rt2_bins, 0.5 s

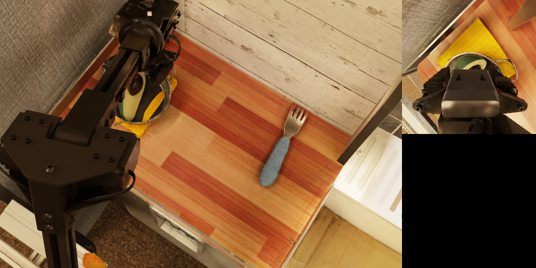R 308 171 55, -23 19 -95, 75 -58 -30, 52. Camera 86 -103 768, 28 20 -94, 58 -81 0

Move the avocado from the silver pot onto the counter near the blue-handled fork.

0 127 129 122 128 128 128 0
